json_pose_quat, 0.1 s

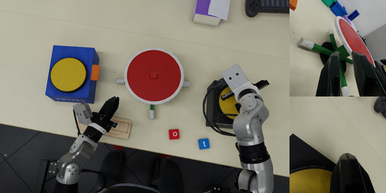R 413 -242 108, 72 5 -69, 52 -69 50, 0. L 288 114 105, 93 -34 -13, -13 -65 75, 17. Camera 134 -1 846, 24 4 -97, 16 -99 0
{"right": {"position": [0.413, -0.242, 0.108], "rotation": [0.132, 0.842, 0.369, 0.371], "gripper": 0.000}, "left": {"position": [0.288, 0.114, 0.105], "rotation": [0.376, 0.728, 0.189, 0.541], "gripper": 0.017}}

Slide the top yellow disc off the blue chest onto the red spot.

{"right": {"position": [0.416, -0.241, 0.113], "rotation": [0.140, 0.838, 0.370, 0.377]}, "left": {"position": [0.301, 0.136, 0.114], "rotation": [0.313, 0.767, 0.118, 0.548], "gripper": 0.015}}
